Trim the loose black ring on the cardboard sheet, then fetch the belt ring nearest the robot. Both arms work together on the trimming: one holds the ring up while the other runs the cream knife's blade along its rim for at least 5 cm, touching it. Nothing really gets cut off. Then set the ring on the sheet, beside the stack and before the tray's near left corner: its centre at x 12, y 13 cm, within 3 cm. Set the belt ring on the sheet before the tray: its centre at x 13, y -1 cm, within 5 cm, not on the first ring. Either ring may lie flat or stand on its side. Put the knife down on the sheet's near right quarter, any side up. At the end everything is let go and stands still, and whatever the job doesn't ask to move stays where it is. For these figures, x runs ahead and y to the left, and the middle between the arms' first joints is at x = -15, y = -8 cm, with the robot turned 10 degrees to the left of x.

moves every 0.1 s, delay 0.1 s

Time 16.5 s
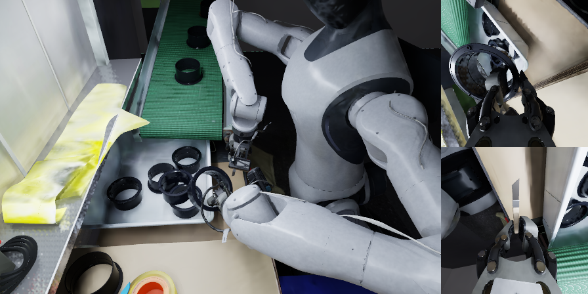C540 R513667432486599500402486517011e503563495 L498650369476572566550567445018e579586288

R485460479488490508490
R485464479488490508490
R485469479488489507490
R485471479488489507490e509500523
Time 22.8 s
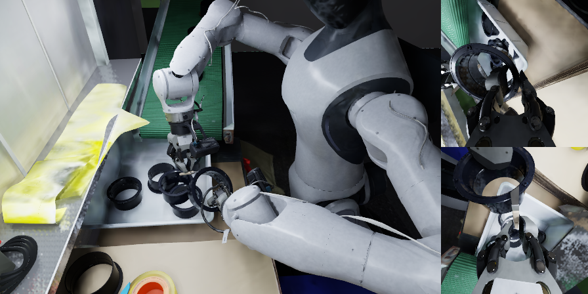C540 R474639389508593465415488449011e501563480 L498650369476572566550567445018e579586288

R499503496
R500504497501498499490
R500504496502497498490
R499505494502497498490
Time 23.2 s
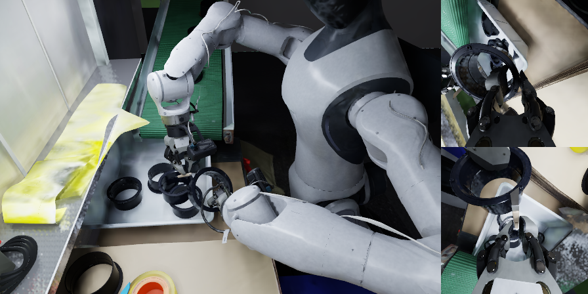C540 R473639387511594467416491446011e501564476 L498650369476572566550567445018e579586288

R499505495502498498490
R500504498
R501502500
R502502501
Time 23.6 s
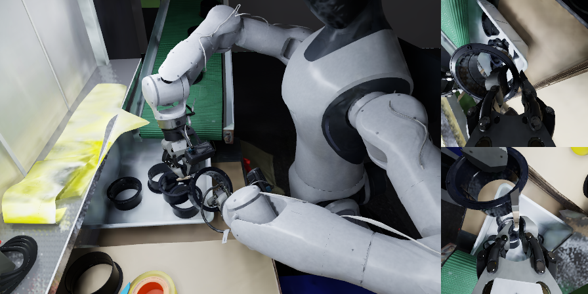C540 R472640386512594468417493445011e501565474 L498650369476572566550567445018e579586288

R502502501
R501502500
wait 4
R495499514
R490497528501501501490
R488496526
R501498523502504502490
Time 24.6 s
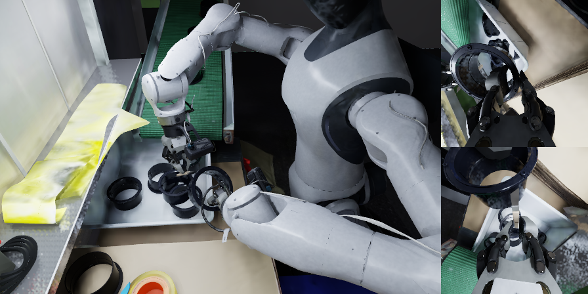C540 R470640393513595470417493445011e501564479 L498650369476571566550567445018e579586288

R515502525504505503490
R517502521504504502490
R517502520504505502490 L506501499497496496490
R520503523505506503490 L511501500495492492490
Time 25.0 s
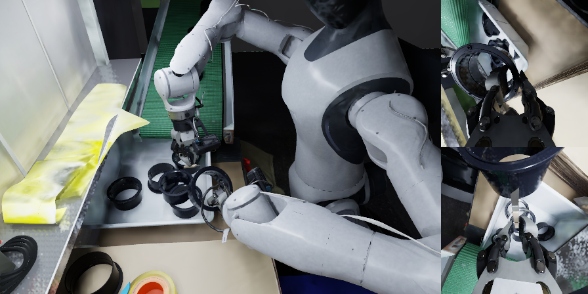C540 R478642402508596475413494451011e503560486 L498651369476574564554564445018e579586288

R519502520504504503490e504497519 L511498503496494494490
R518502520504504503490e503499518 L511498502495494494490
R522504521504505502490 L513499500494492492490
R519503518504504502490 L512498502496494493490
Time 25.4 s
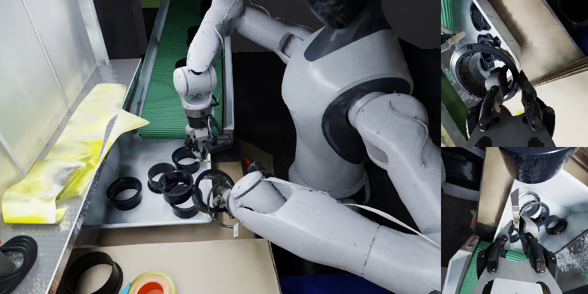C540 R487645411503598482410495456011e504558493 L503651369478581555567553448018e579585288

R518503519504505503490 L512499502495494493490
R521504522505506503490 L513499501494492492490
R519504519504504502490 L511498504496494494490
R516507518505504503490 L511499503496494494490
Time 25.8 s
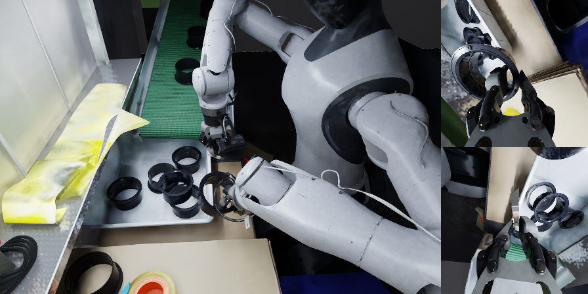C540 R496647418500599488408495462011e506555497 L508650369482587546577542452018e578585288

R518511521506505503490 L513499502494492492490
R517510518505503502490e500504506 L511498503495494493490
R514514517506503503490e497508502 L512500503496494493490
R513520517506503503490 L513502502495492492490
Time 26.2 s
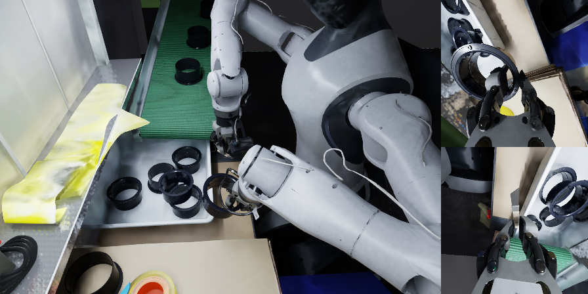C540 R503652426495600498406494468011e506556497 L512650369486592538587529460018e575584288

R513519515506501502490 L512501503496494493490
R508522513507501502490 L511504504496493494490
R506528513507501502490 L512508504496490493490
R505525511506501501490 L513507505497493493490
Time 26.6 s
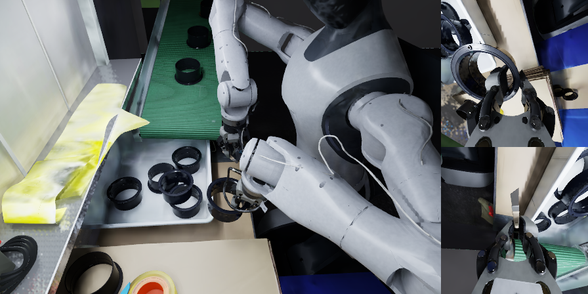C540 R507662433493599508405495469011e504559494 L517652370492595530594518471018e571585289

R503526509507500501490 L511511505498492494490
R500531508507500502490 L510515506498488495490
R500527507506500502490 L512515506499491495490
R500527507506499502490 L512519508500491495490
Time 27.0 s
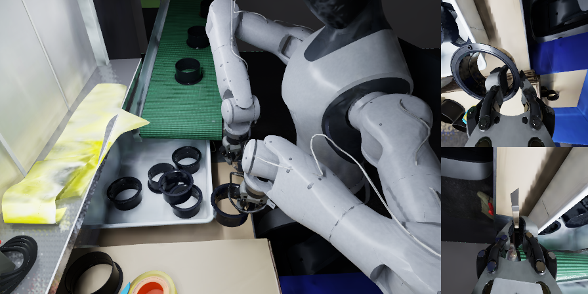C540 R509673437492598517405497469011e501565486 L520657371494596527598511484018e567587290

R498531508507499502490 L511525508499488496490
R499527507507500501490e495522483 L511523507499491496490
R499525506506500502490e496521485 L510527506500494497490
R498528505505500502490 L506533504500495498490
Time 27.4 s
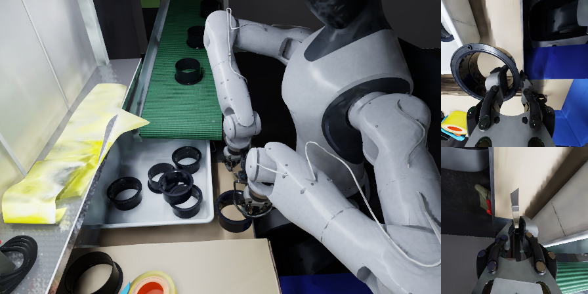C540 R509684440489596526406498467011e499572479 L522666374493597525600508499018e564591291

R499529507506500501490 L508537504500495496490
R498522505503500501490 L505535502500497497490
R497514503 L503531501
R496510502501501501490 L502526500
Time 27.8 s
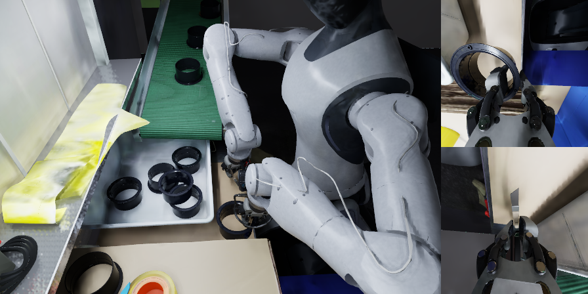C540 R509694443489594531406500466011e498579475 L523680375494597524600505504018e563596293

R496507501 L502519500
R496506501 L501516500
R496506501 L500514500
R496506500 L500512500
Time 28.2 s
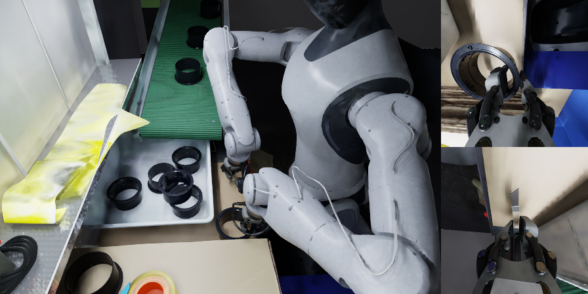C540 R509696444489594532406500467011e498581474 L522686374495597524600505504018e562599294

R496504499 L500509500
R496503499 L501508500
R496503499 L501507500
R496503500 L501507500
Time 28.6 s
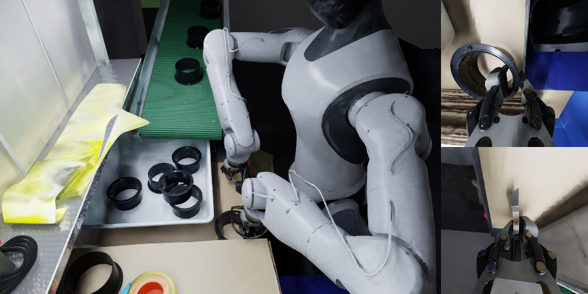C540 R509698444489594532406500467011e498582474 L522689374495597524600505504018e561600295

R495503500 L501507500
R495503500 L502506500
R496502499499500501522 L502504501501501500526
R497501499499500501522 L502502501501501500526
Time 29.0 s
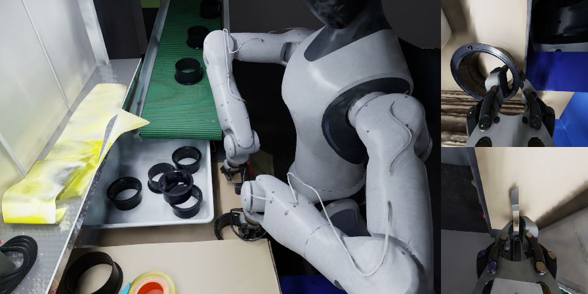C540 R509699445488594532406500467015e498582474 L521691374494597525600505504022e561601295

R497500499500500501516 L503501500500500499521
R497500499 L502501499500500499506
R497500498 L502501499
R497500499
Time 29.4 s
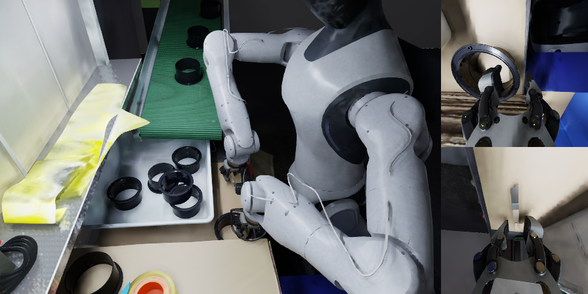C540 R508699445488594532406499467031e498582474 L521691374495597525600505503043e561601295

R498500499
hold
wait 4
L500485499
L500470497
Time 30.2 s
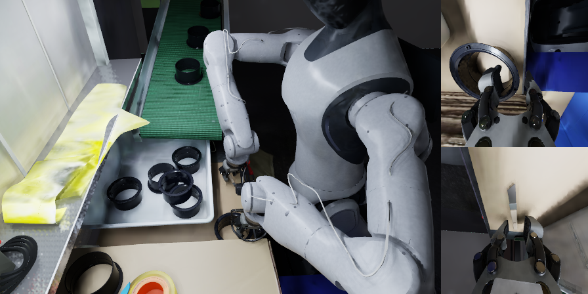C540 R508699444488594532406499467031e498582474 L523690374497597525600503503043e562600294

L495470498
R503478493500500500519 L494467495
R506457486500500500519 L495459492501499501500
R505447480498500500511 L488457485503496502500
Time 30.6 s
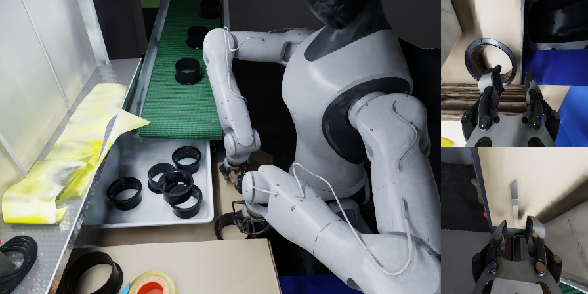C540 R509691442488594533406500467048e499578474 L523676372497597526600502504043e566593291

R504447481 L485461478504494502500
R502446485498503501500 L482464473505492501500
R501446488497505502500 L482465472506492501500
R497445493496507503500e513455512 L480466470506491501500
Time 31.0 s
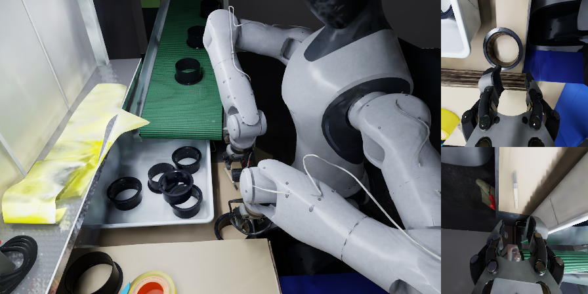C540 R511669436489594531404498471049e501564477 L518661363495594533599501513043e576585288

R495444497495510503500e517452516 L481466470506491501500
R490443501495512505500 L481466470506491501500
R490444503494514505500 L481466470506491501500
R491452506494513504500 L487479481503495501500
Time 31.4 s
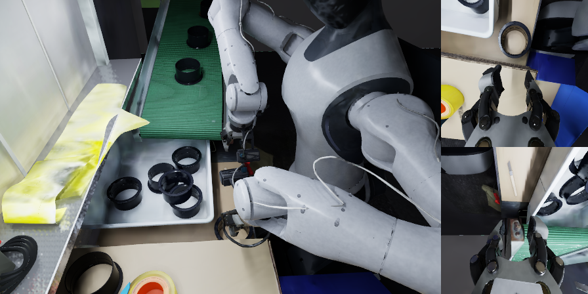C540 R510647436490596527401493488049e508549485 L512648351492590542597498524043e584580287

R491460508494511504500e523470526 L493492492
R492465509495511503500e526470523 L499498500
R488467516496511504500
R487471521495512503500
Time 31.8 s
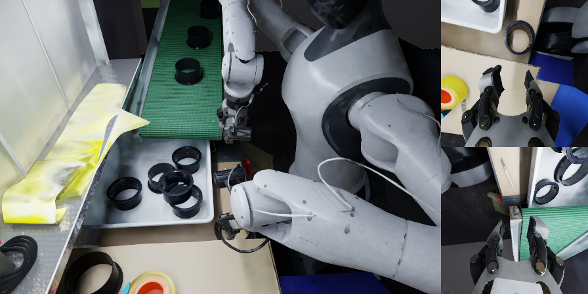C540 R506633440489597522401488505049e516540497 L510646349490590542597498526043e586579287

R488474523495512503500 L498499500
R487480526495511503500e529486530
R486485529495511502500e531487530
R484485533496511503500
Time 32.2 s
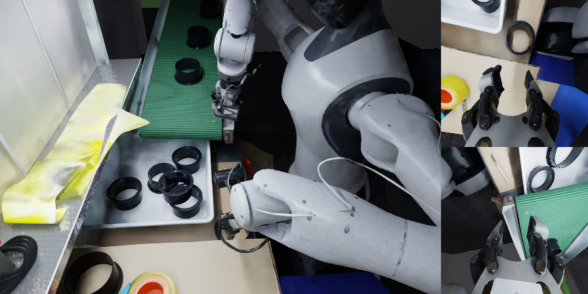C540 R501624450489598517403485521049e525537510 L510646349490590542597499526043e586579287

R486489532496511503500
R486492533496510502500
R486493533496510502500e526502526
R492496519497506501500e522492510
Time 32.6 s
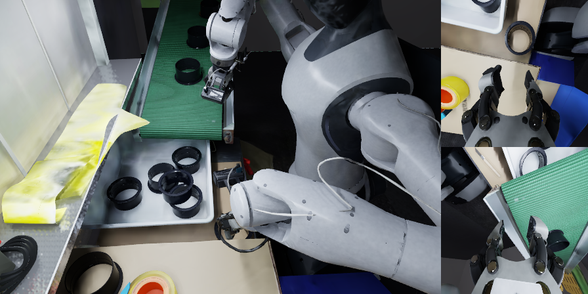C540 R495621464488598514408484535049e534538522 L510646349490590542597499526043e586579287

R492495520497506501500
R488494528497508502500
R485493533496510502500
R492495519497506501500e518497508
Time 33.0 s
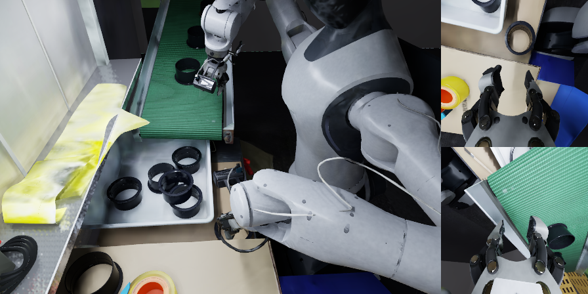C540 R491619474487598512412483545049e542539528 L510646349490590542597499526043e586579287

R492496519496506501500e519494505
R487493528497508502500
R484493533496510503500
R491496519497506502500
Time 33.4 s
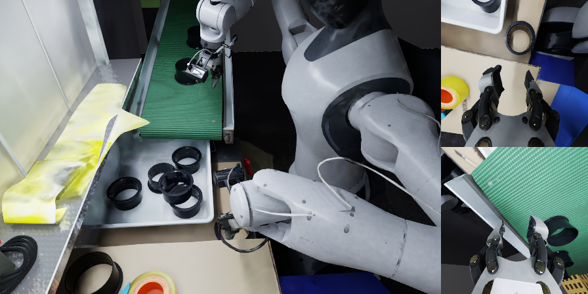C540 R487617484485599509418483554049e549540532 L510646349490590542597499526043e586579287

R492496518497506501500e514496502
R489494526497507502500e517495502
R485492534497510503500
R491495520497506501500
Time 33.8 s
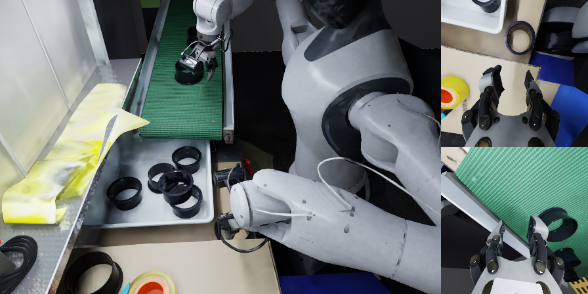C540 R482615494484598507424483563049e554541535 L510646349490590542597499526043e586579287

R491496519497506501500
R488495526496508502500e512494498
R486494530496509502500e513490496
R491494522499506501500
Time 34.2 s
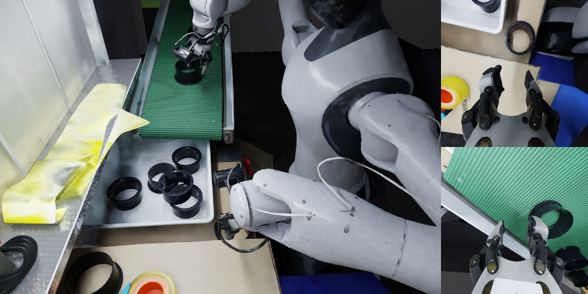C540 R478613504482598504431485571049e557542536 L510646349490590542597499526043e586579287

R493496516498505501500
R494497515497505501500
R494497515498504501500e506490494
R495498512498503501500e505486490
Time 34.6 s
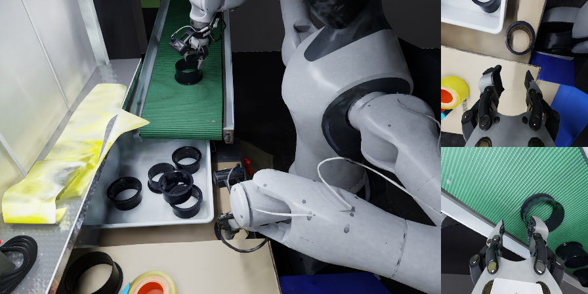C540 R475612509481598502435486575049e559541536 L510646349490590542597499526043e586579287

R496497512500504501500
R497498509
R497498506499502500500
R497499505e501493494
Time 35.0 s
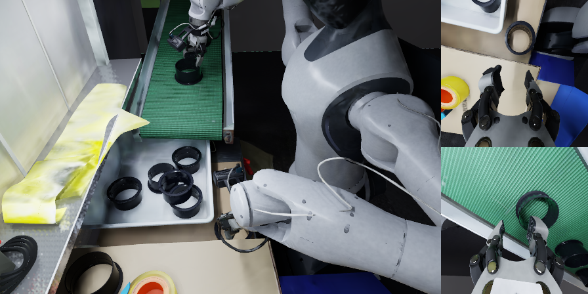C540 R474610513480598503438485577049e560538533 L510646349490590542597499526043e586579287

R498500505499502500500e502492493
R498499507
R498499505499501501500
R499500502
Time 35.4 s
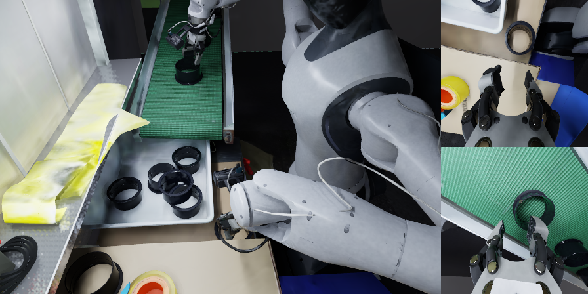C540 R473610516480598502440486579049e560536532 L510646349490590542597499526043e586579287

Re501497497
Re500496497
hold
hold
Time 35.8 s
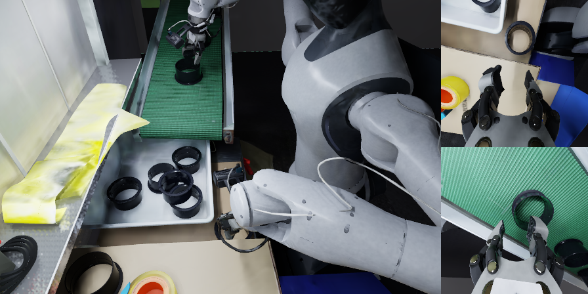C540 R473610516479598502440486579049e560536532 L510646349490590542597499526043e586579287

hold
R500514501
R499524501
R501527501500500498500
R501519500
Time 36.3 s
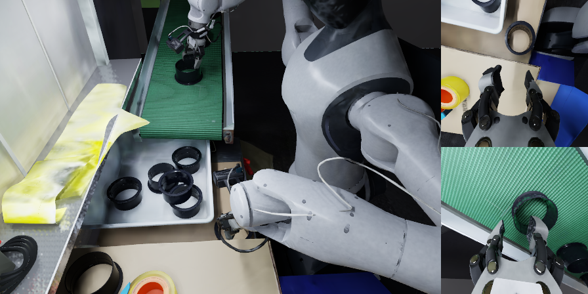C540 R472617516479598502440486579049e559537533 L510646349490590542597499526043e586579287

R500515502
R500514502
R501513502
R501510501
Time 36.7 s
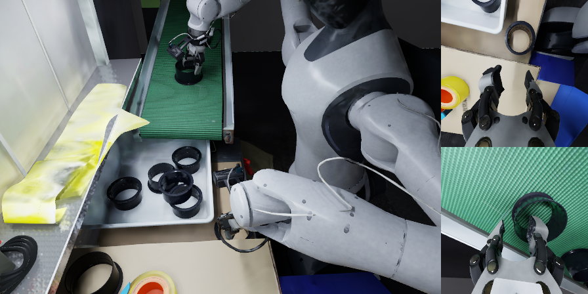C540 R473622517480598502440486579049e558539534 L510646349490590542597499526043e586579287

R500508501
R500508501
R500507502
R500507502
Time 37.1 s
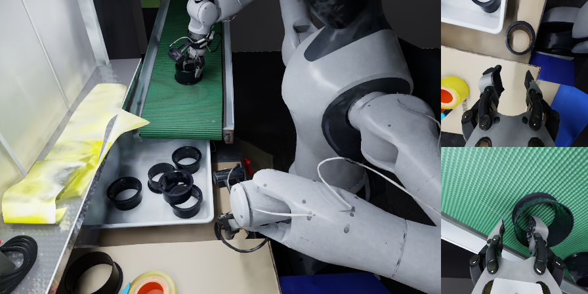C540 R473625517480598502440487579049e557540534 L510646349490590542597499526043e586579287

R500507501
R501505501500500500460
R500502500500500500460e500504503
R499500500500500500464
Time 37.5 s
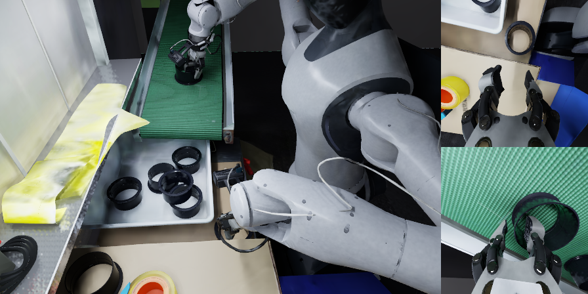C540 R473627518480598502440487579018e557540535 L510646349490590542597499526043e586579287

R499500499499500500482
R499500501500500500489
R500500501500500500489
R500499500500500500489
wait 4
R501482486
R502465471
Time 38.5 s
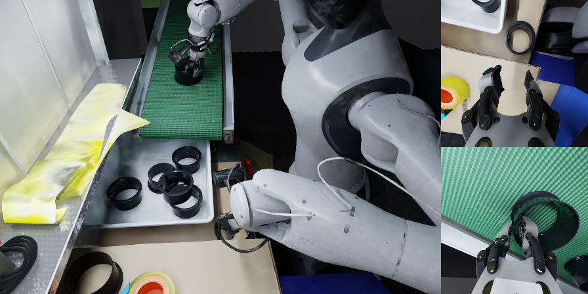C540 R473625516482598501440488579012e557540535 L510646349490590542597499526043e586579287

R504472465500496501490
R509489466500494501490
R514499466499495500490
R509499477499497500490e500501501
